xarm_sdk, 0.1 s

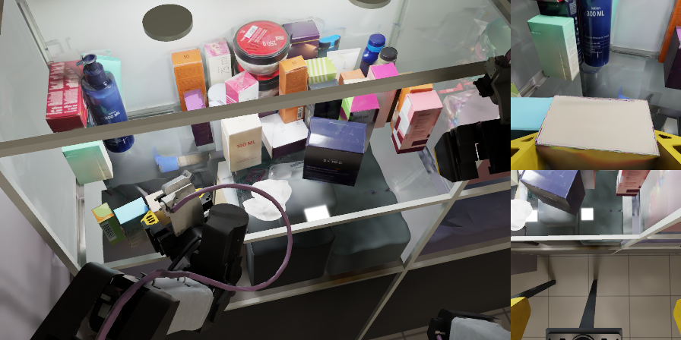R 194 -274 312, 48 -1 -88, -2 -100 0, 94. L 329 149 102, 89 35 -28, 36 -93 0, 62. Camera -101 97 820, 55 -12 -83, -22 -98 0
right.set_servo_cartesian([194.2, -274.3, 312.5, 180.0, -28.8, -0.9])
right.set_gripper_position(850)
left.set_servo_cartesian([329.5, 148.6, 101.6, 179.9, -73.6, 21.3])
left.set_gripper_position(561)

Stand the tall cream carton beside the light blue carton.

right.set_servo_cartesian([194.2, -274.3, 312.6, 180.0, -28.8, -0.9])
left.set_servo_cartesian([329.3, 149.0, 101.5, 180.2, -73.6, 21.1])
left.set_gripper_position(503)
